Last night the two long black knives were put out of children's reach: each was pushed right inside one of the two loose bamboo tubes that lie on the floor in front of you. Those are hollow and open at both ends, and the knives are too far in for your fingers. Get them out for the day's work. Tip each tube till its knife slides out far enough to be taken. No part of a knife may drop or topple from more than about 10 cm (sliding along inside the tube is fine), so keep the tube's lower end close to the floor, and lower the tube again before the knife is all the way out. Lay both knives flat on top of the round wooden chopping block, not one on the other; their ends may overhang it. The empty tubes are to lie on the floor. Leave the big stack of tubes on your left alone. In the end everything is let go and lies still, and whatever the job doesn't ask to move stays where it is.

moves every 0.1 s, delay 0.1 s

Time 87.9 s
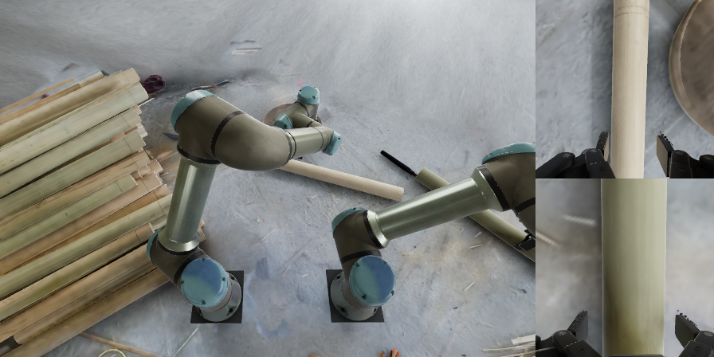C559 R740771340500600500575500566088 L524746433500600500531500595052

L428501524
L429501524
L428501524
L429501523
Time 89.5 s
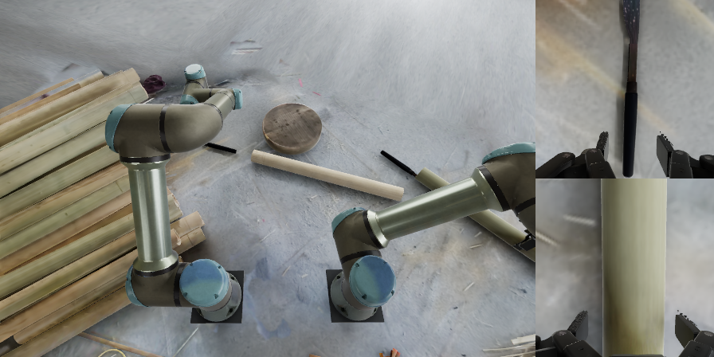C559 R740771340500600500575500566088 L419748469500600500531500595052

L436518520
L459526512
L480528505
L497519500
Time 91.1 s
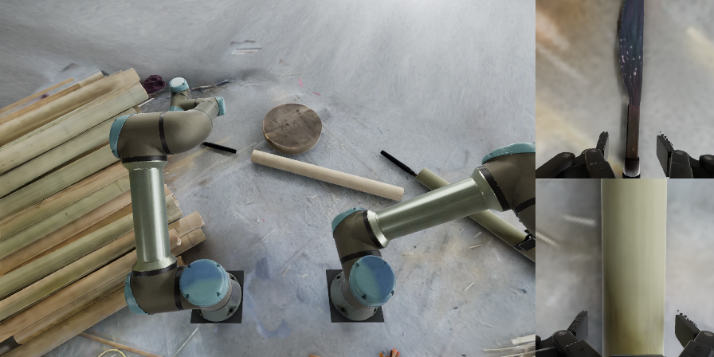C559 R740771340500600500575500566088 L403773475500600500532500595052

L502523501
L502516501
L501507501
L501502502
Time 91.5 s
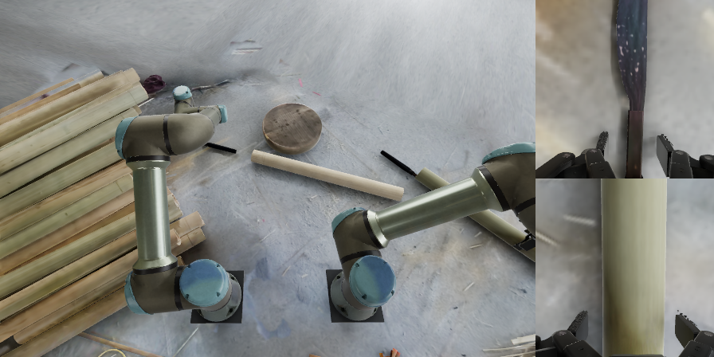C559 R740771340500600500575500566088 L403780475500600500532500595052

L501498502500501500460
L501498501500501500460
L501497500500501500460
L501496501501500500467
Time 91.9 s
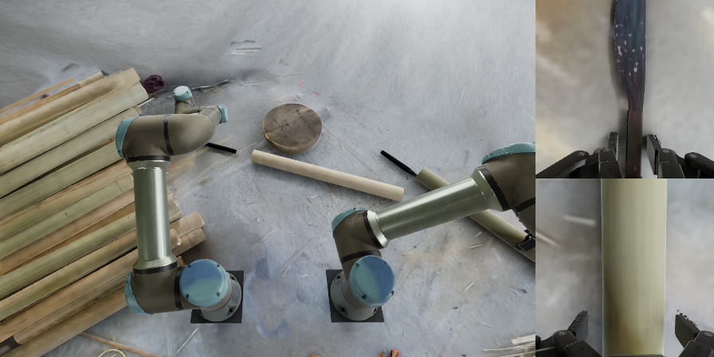C559 R740771340500600500575500566088 L403780475500600500533500594017

L501486500500500500483
L501476501500500500483
L501454502500500500483
L501439503
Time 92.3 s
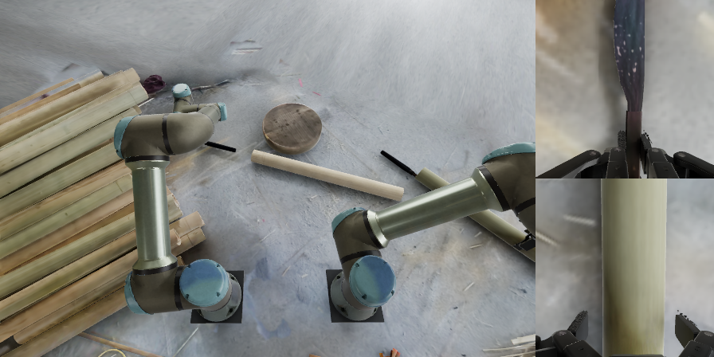C559 R740771340500600500575500566088 L403774474500600499533501594017

L501443503
L500458502
L500480502
L500489502
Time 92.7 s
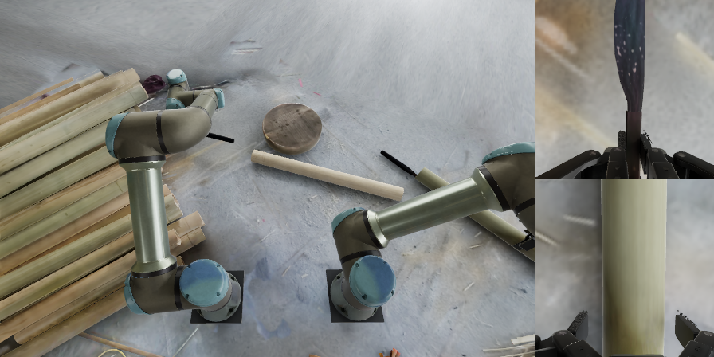C559 R740771340500600500575500566088 L403758475500600499533501594017

L501496502
L501497501
L501497501
L500497501
hold
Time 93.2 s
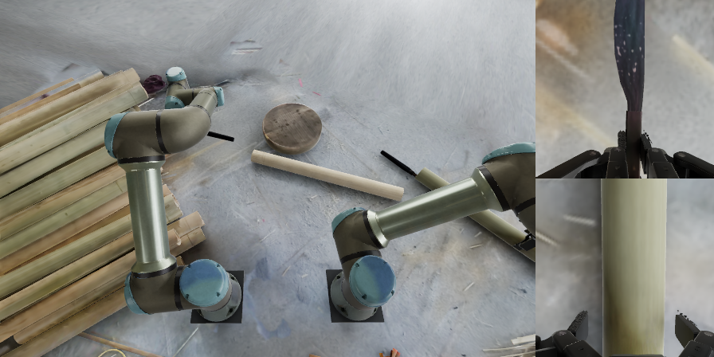C559 R740771340500600500575500566088 L403757475500600499533501594017

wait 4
L511500501500501500490
L521500501500502500490
R500490500 L546500502500505500490
R500480500 L561501502500506500490
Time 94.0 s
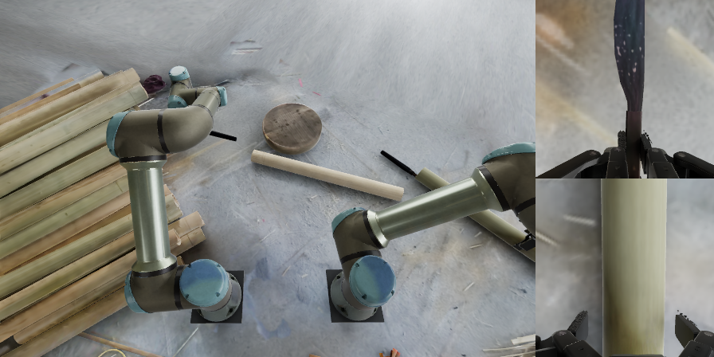C559 R740771340500600500575500566088 L410756475500600500535500594017

R500455500 L574501504500507500490
R500439501 L574501504500507500490
R490432511 L575500504500508500490
R480438522 L575500503500508500490
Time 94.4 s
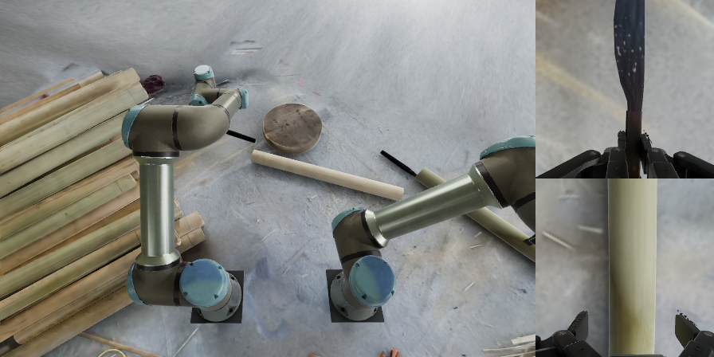C559 R739753341500600500575500566088 L438756477500600500544500590017

R464462538500501499500 L575501503500508500490
R455482546 L575501503500508500490
R449499552500502500465 L575501503500508500490
R450500552500501500465 L575503503500507500490
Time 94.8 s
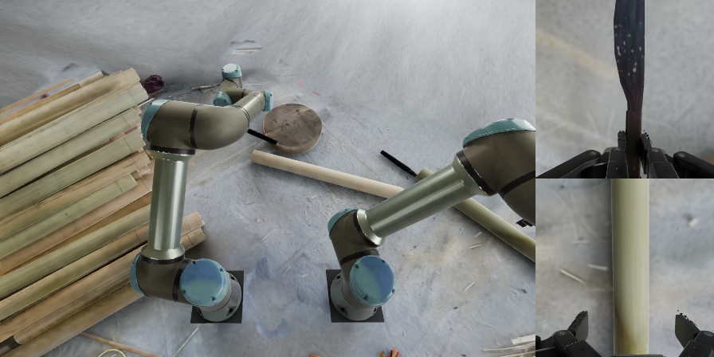C559 R724743357500600500575500566087 L465756478500600500553500585017

R450503552500501500466 L575503503500507500490
R449503552500501499482 L575503503499507500490
R449503552 L574503502499508500490
R449502552 L572504502499507500490
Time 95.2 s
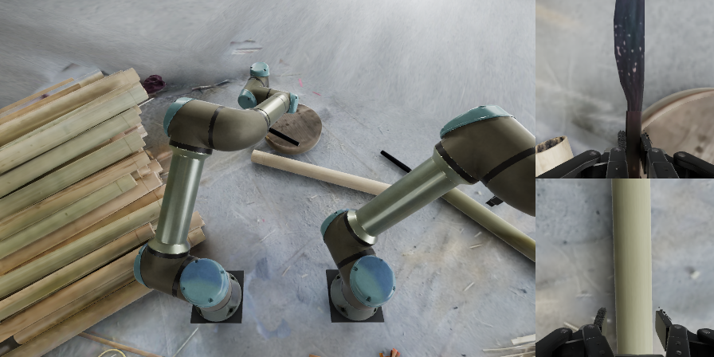C559 R707745374500600500576500565053 L489756480500600500560500580017

R450502552500501500500 L564504502500507500490
R449503552 L556503502500506500490
R449503552500502500500 L540510501500504500490
R449503552 L529517501499503500490
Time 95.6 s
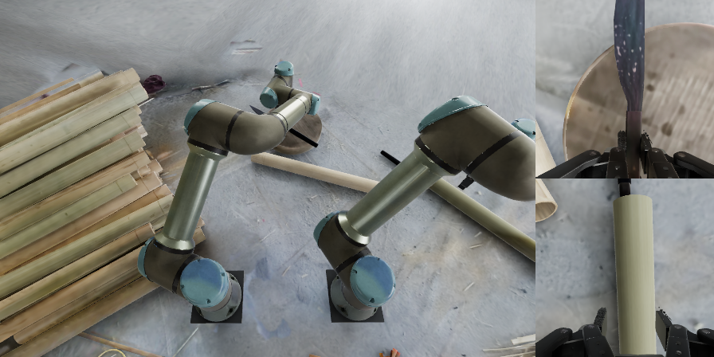C559 R689746393500600499577500564053 L512756481500600501566499575017

R449503552 L514520500
R449504552501501500500 L507516499
R452513549 L501510499
R456520546 L500506498
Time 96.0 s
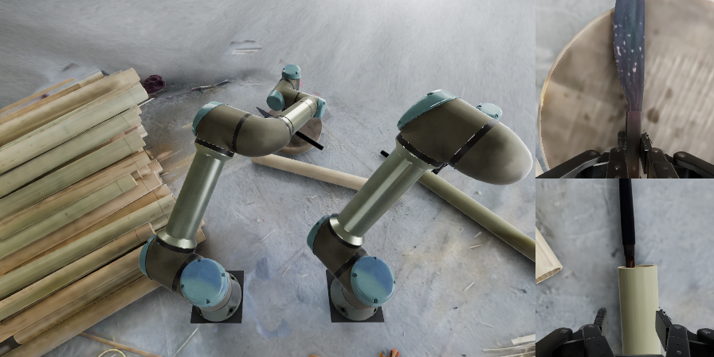C559 R668748414500600500578500562053 L518761481500600500568500574017

R472526529 L500503499500500500536
R487526514 L500501499500500500536
R499516502 L500500499500500500536
R498507501 L500501499500500500524
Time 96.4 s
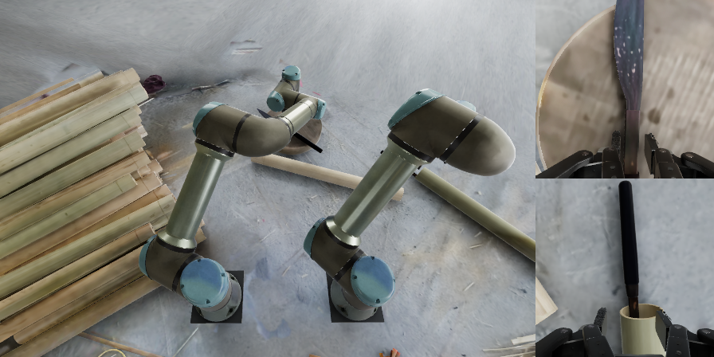C559 R661756421500600500578500562053 L518761481500600500568500574034

L500502499500500500511
L500502499
hold
hold
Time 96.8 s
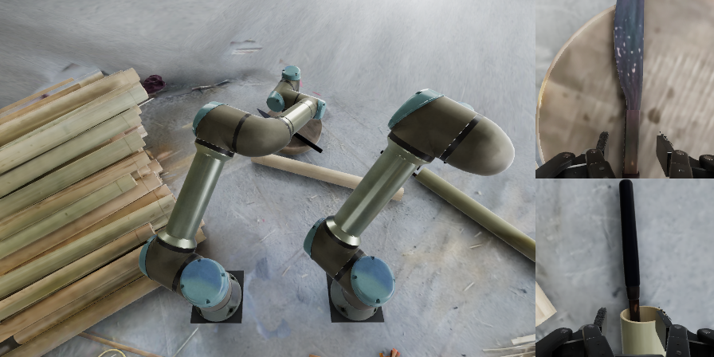C559 R660757422500600500578500562053 L518762481500600500568500574052

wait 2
R498509507500498500500 L500490500
R496517513500495500500 L500480500
R495535515500494500500 L497456501
R495546512500495500500 L494440501
R497547507 L470443503
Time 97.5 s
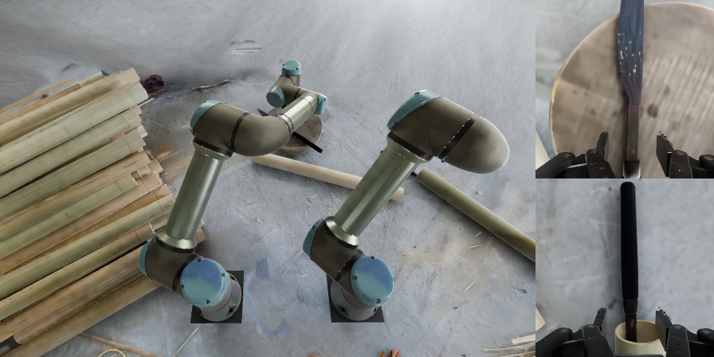C559 R659768426500600500575500567053 L517749480500600500568500574052

R499539503 L449459503
R501526500 L431478504
R500518500 L429484503
R501508500 L427489504
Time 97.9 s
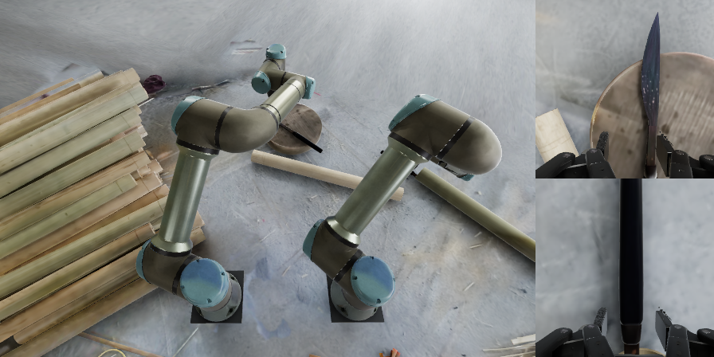C559 R658779427500600500574500567053 L496738482500600500568500574052

R501504500 L429489503
R501500500500500500460 L445492503
R500500500499500500460 L461494502
R500499500499500500460 L482497501
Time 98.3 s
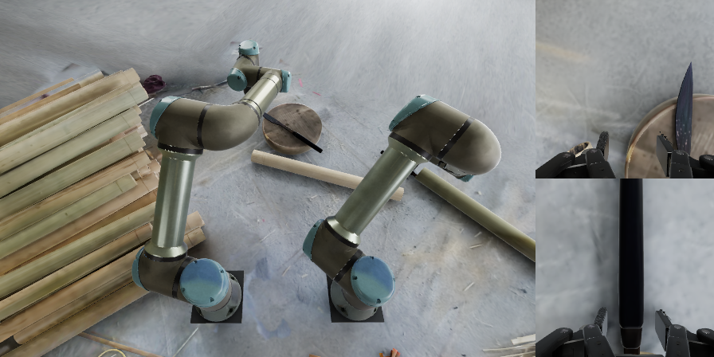C559 R658779427500600500574500567037 L475735482500600500568500574052

R500498500500500500464 L492498501
R494499506500500500475
R488499513500500500475
R476499528500500500475
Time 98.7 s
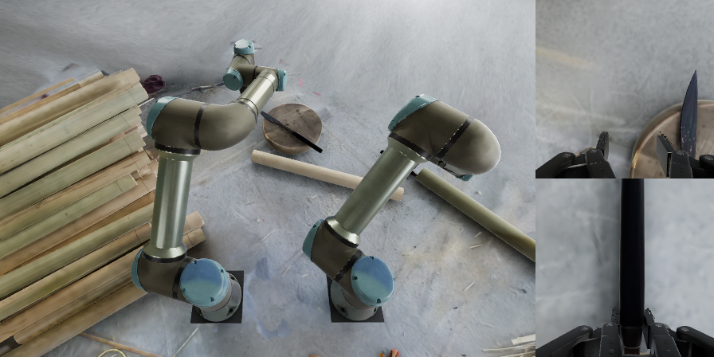C559 R656779429500600500574500567025 L473734483500600500568500574052

R468501536
R461501542
R461501542
R462501542
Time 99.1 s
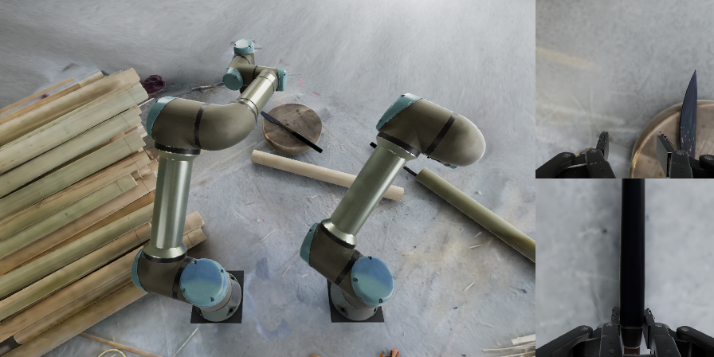C559 R646779441500600500574500567025 L473734483500600500568500574052

R462501542
R462501542
R461501542
R461501542
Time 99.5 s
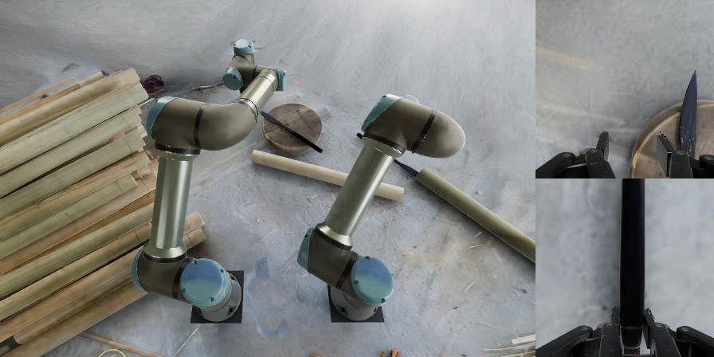C559 R630779459500600500574500567025 L473734483500600500568500574052

R461501542
R464501540
R467501536
R476501525
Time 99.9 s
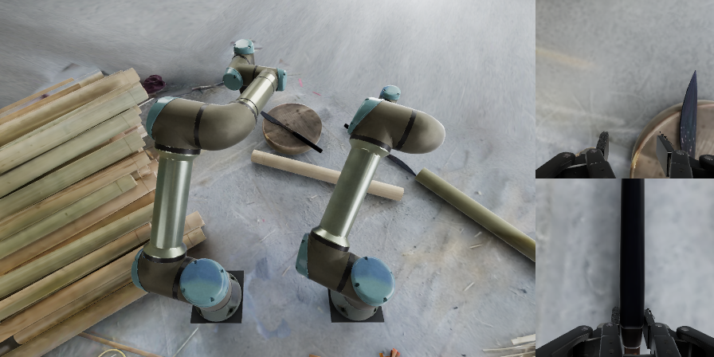C559 R618779472500600500574500567025 L473734483500600500568500574052

R484501517
R494501507500500500528
R497500503500500500528
R503498496500500500528
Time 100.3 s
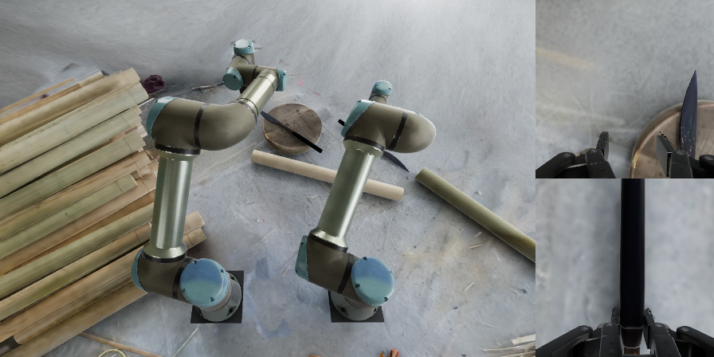C559 R613779478500600500574500567033 L473734483500600500568500574052

R507497491500500500520
R517493482500500500507
R524491476
R523491478
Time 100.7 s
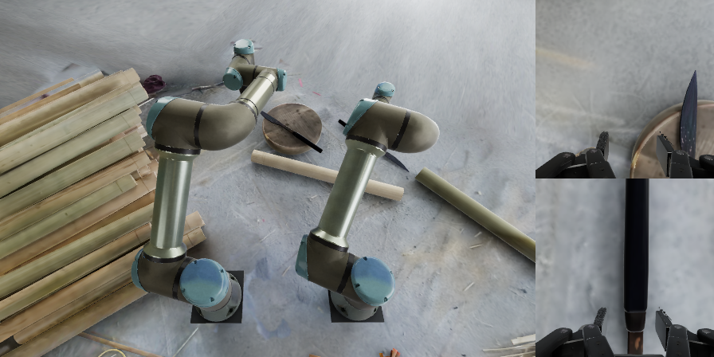C559 R617777472500600500574500567053 L473734483500600500568500574052

R517493484
R508496493
R504498497
hold
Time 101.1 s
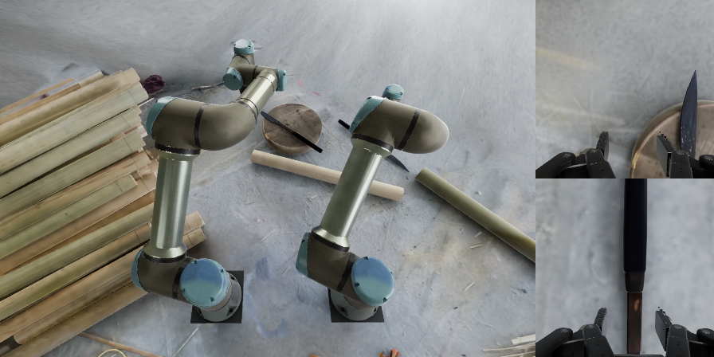C559 R621776468500600500574500567053 L473734483500600500568500574052

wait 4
R503505499
R505510498
R505513498
R503513497
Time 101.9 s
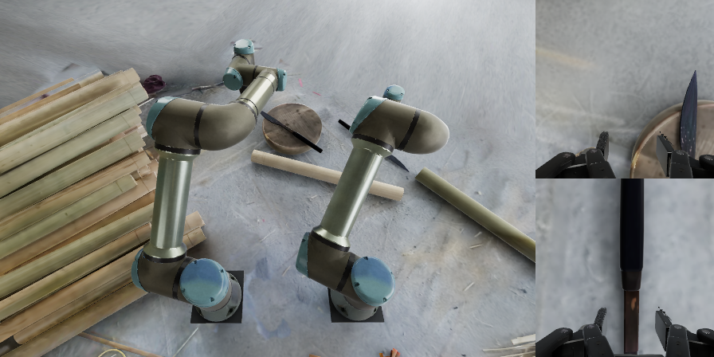C559 R622778468500600500574500567053 L473734483500600500568500574052

R502508498
R501505499
R500502499499500500460
R500501499499500500460
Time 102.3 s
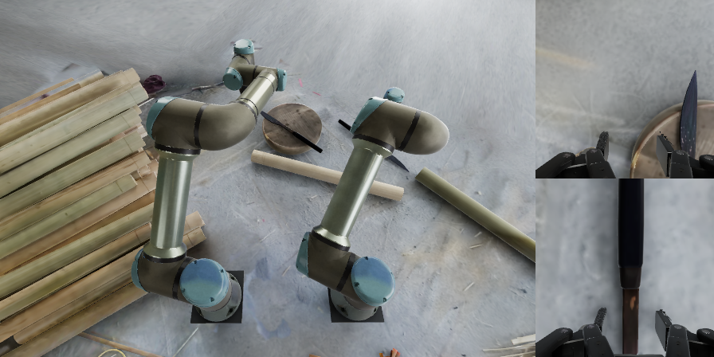C559 R623779468500600500574500567052 L473734483500600500568500574052

R499500499500500500460
R499499499500500500464
R499489500500500500480
R500478500500500500484
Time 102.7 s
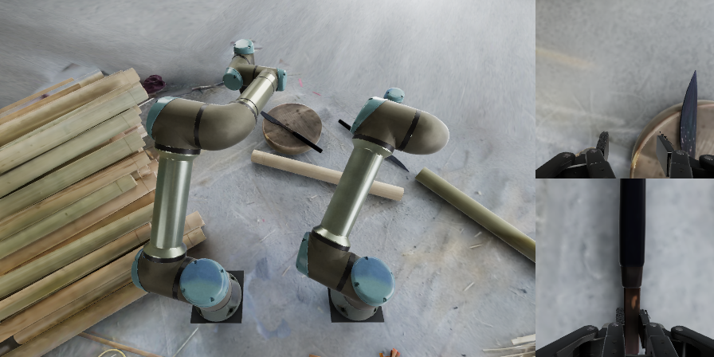C559 R623779467500600500574500567017 L473734483500600500568500574052

R500456501500500500484
R500442500500500500484
R500446501
R500461501
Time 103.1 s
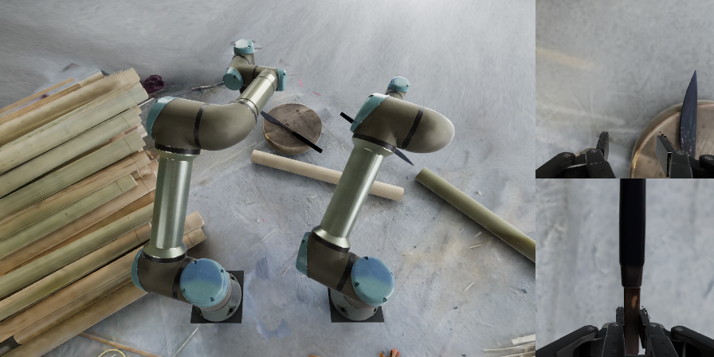C559 R623763467500600500574500567017 L473734483500600500568500574052

R500482501
R500492501
hold
hold
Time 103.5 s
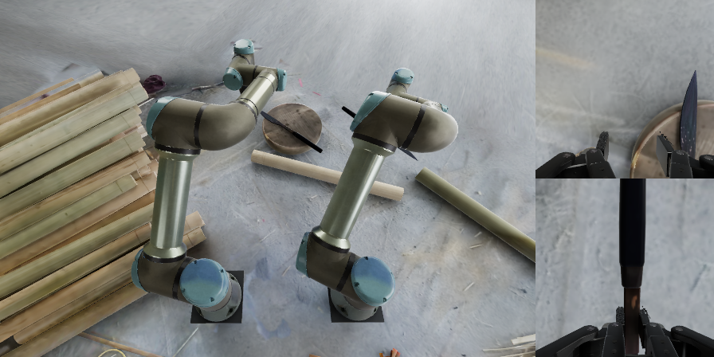C559 R623756468500600500574500567017 L473734483500600500568500574052

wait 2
R490500503
R480500506
R457500514500499500490
R443500520
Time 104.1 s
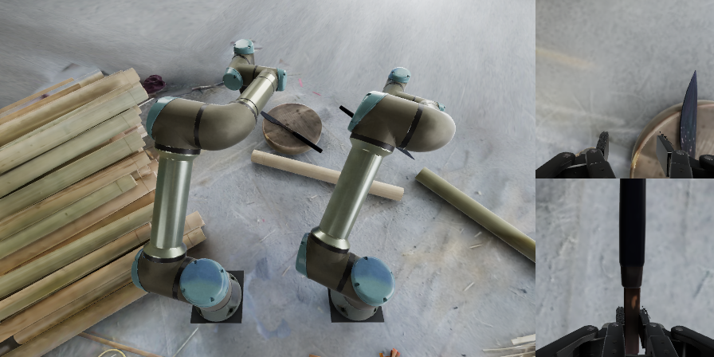C559 R617756470500600500574500567017 L473734483500600500568500574052

R430501524500498500490
R430502524500498500490
R429502524500497500490
R429501524
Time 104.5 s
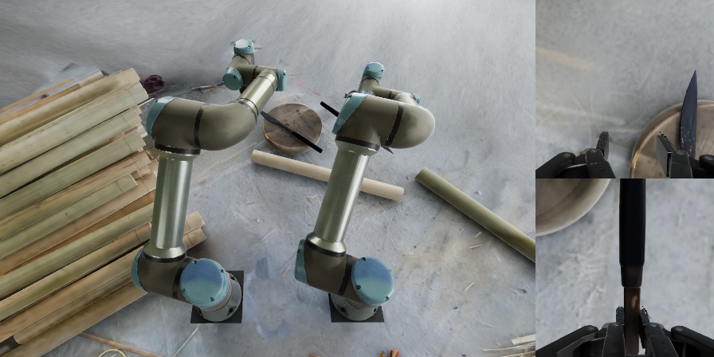C559 R591756479500600500572500569017 L473734483500600500568500574052

R429501524499498500490
R429501524500498500490
R429502524
R429502523500498500490
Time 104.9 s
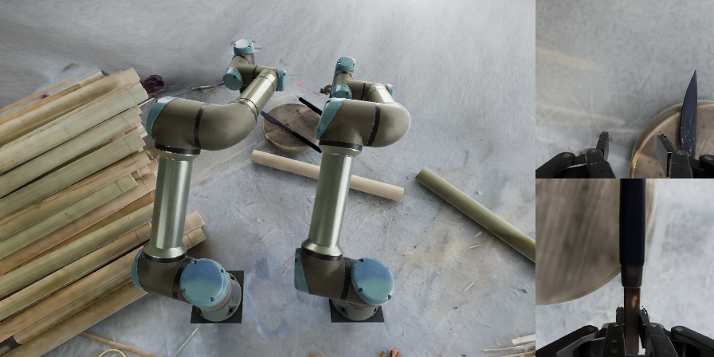C559 R565756488500600500570499571017 L473734483500600500568500574052

R431502523499498500490
R433502523499497500490
R441503520
R447503517
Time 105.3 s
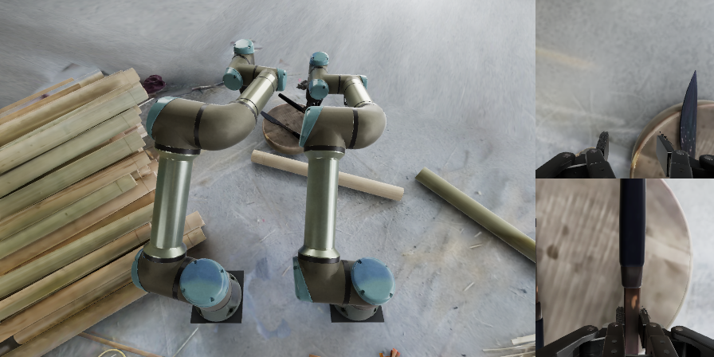C559 R540756497500600500568500573017 L473734483500600500568500574052

R463510511
R472516508500499500490
R487518504
R493514502
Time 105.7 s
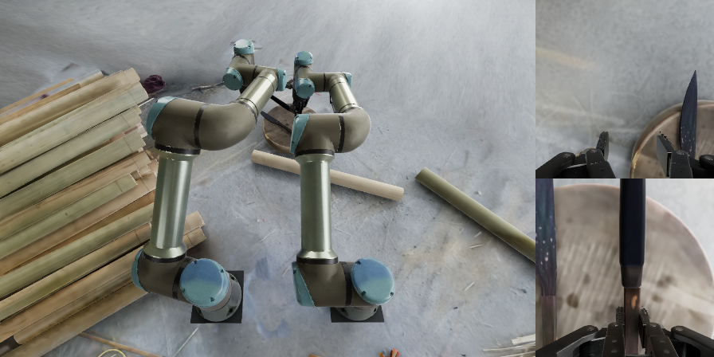C559 R529760500500600500568500574017 L473734483500600500568500574052

R499508500
R499504500
R499501500500500500536
R499500500500500500536
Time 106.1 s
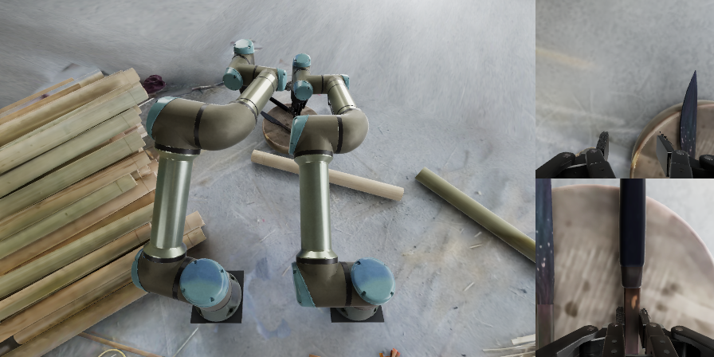C559 R529762501500600500568500573017 L473734483500600500568500574052

R499500499500500500536
R499500499500500500526
R499500499500500500514
hold
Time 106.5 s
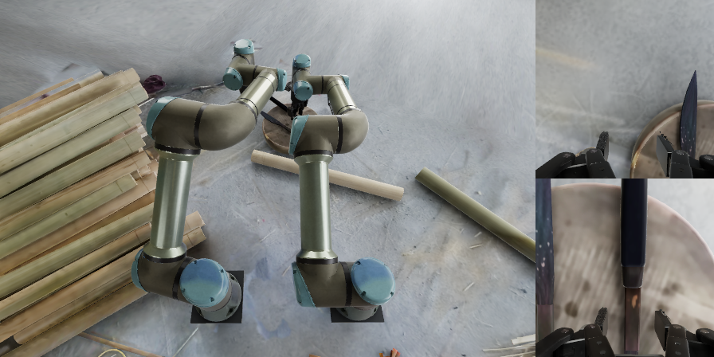C559 R529762500500600500568500573053 L473734483500600500568500574052

hold
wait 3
R500492500
R500485500
R501466500
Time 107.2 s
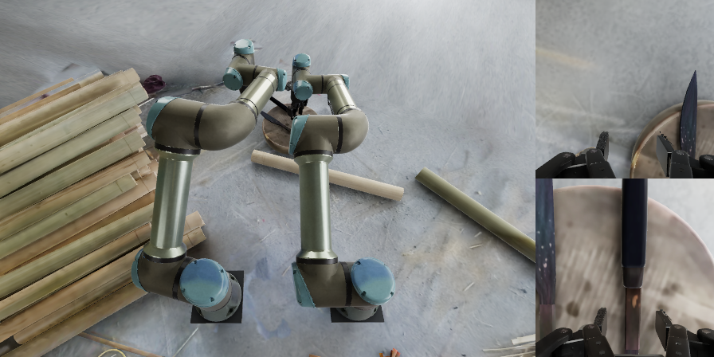C559 R529759500500600500568500573053 L473734483500600500568500574052

R501452500
R508441494
R514441488
R522444482
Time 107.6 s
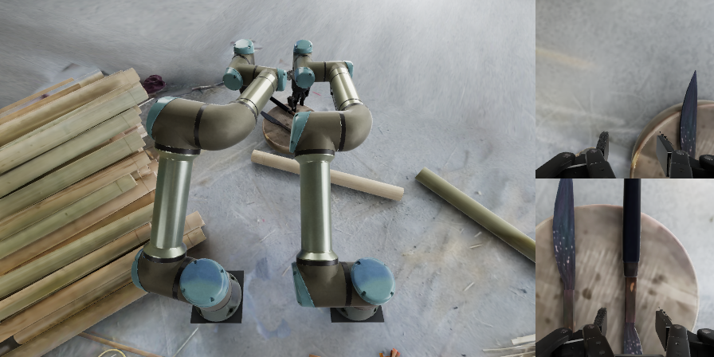C559 R531740498500600500568500574053 L473734483500600500568500574052

R523448480
R519463484
R513475489
R507490495
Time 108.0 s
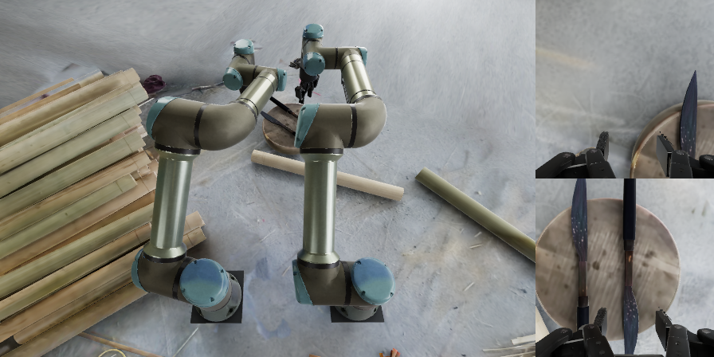C559 R537725493500600500568500574053 L473734483500600500568500574052

R504495497
hold
hold
R502501500
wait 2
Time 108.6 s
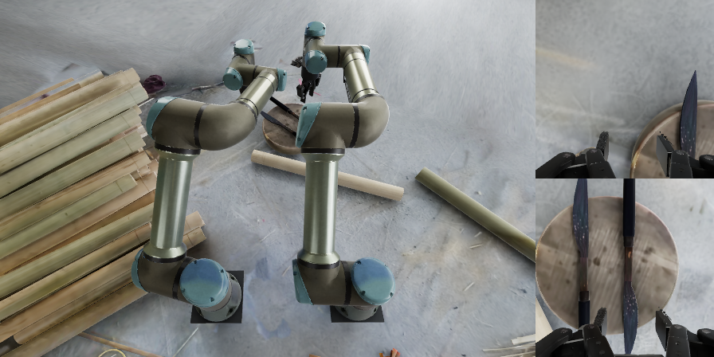C559 R538724492500600500568500573053 L473734483500600500568500574052

hold
hold
hold
hold
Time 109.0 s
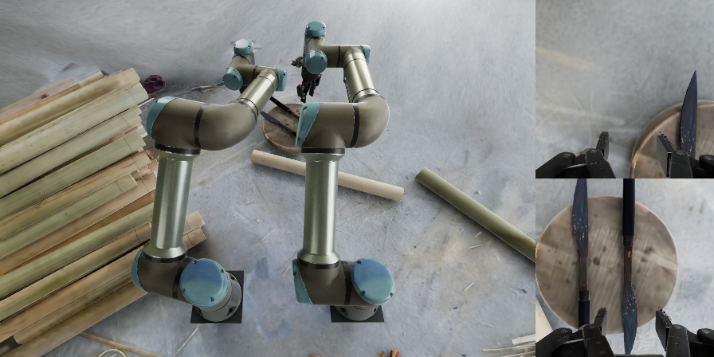C559 R538724492500600500568500573053 L473734483500600500568500574052

hold
hold
hold
hold
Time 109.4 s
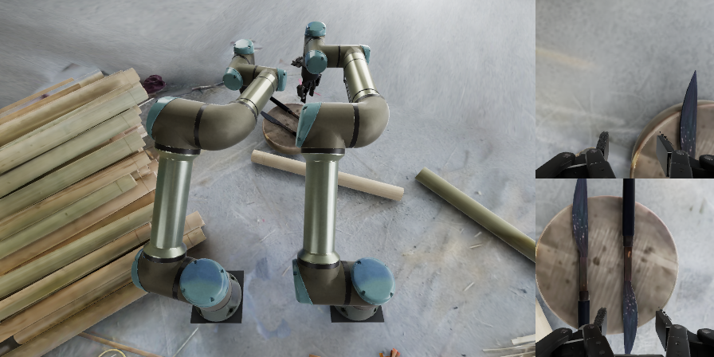C559 R538724492500600500568500573053 L473734483500600500568500574052

hold
hold
hold
hold
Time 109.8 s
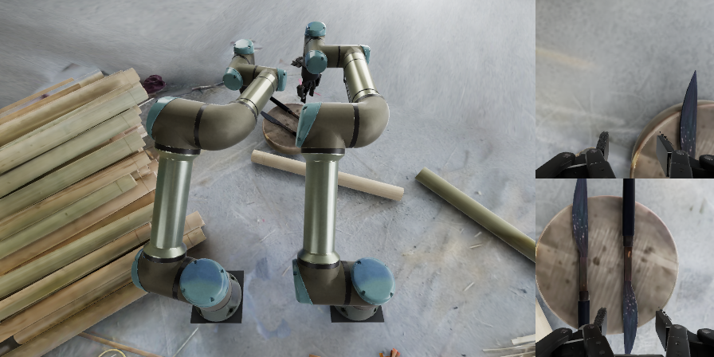C559 R538724492500600500568500573053 L473734483500600500568500574052

done
